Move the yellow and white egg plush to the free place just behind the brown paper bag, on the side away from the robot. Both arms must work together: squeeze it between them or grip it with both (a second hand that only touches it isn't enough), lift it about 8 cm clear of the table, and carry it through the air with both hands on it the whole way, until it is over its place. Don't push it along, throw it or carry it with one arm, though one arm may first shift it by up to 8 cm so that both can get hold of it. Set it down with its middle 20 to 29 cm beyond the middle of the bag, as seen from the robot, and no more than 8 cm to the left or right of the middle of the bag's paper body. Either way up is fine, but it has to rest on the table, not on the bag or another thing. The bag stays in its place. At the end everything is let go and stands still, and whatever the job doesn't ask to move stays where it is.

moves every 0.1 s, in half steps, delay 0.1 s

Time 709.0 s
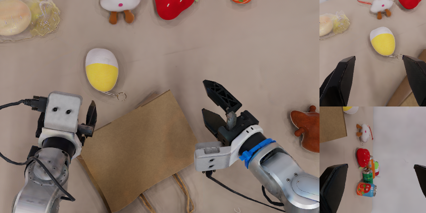C570 R520660314437520575496403522079e579633255 L463667316511549587597512481055e452663244

hold
hold
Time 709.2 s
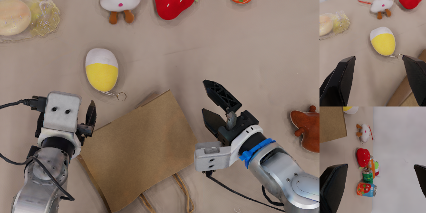C570 R520660314437520575496403522079e579633255 L462668316511549587597512481055e452663244

hold
hold
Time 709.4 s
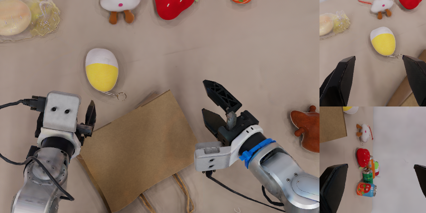C570 R520660314437520575496403522079e579633255 L462668317511549587598512481055e452663244

hold
hold
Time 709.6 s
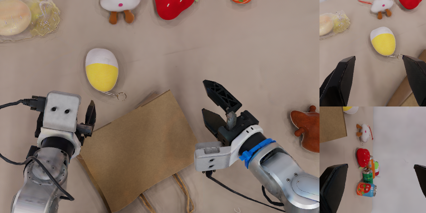C570 R520660314437520575496403522079e579633255 L462668317511549587598512481055e452663244

hold
hold
